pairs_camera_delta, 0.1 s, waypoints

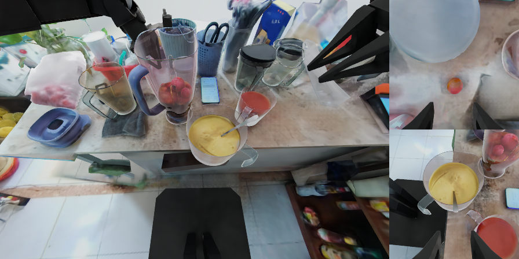R 206 -97 199, -70 43 57, -11 -85 51, 28. L -129 -240 441, 34 43 84, 10 87 -49, 38. Base. Camera 381, 0 -50 -86

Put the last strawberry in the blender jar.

R: position x=+0 y=+0 z=+0 rotation rx=-0.5 ry=-0.3 rz=+0.0 grip=+2 | L: position x=+0 y=+12 z=+16 rotation rx=+0.4 ry=-0.3 rz=-0.3 grip=+2 | base forward=+0 left=+0 turn_left=+0.0
